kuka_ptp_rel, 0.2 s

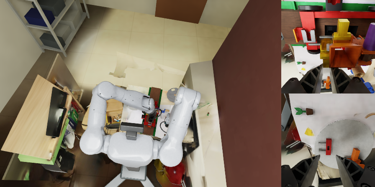R joints 32 -78 -97 -125 89 15 -7, 232 -314 64, -2 -25 -97, 98 -20 4, 29. L joints -10 -87 35 -95 91 -34 9, 311 -145 119, -3 -35 -94, 100 -8 -1, 11. Camera -155 -47 1355, 48 3 -88, 10 -99 2

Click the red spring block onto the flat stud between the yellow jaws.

R: GRIP(29.4)
L: PTP_REL {A1 0.00, A2 -0.05, A3 -0.03, A4 -0.06, A5 -0.09, A6 -0.03, A7 -0.06}
L: GRIP(0.0)
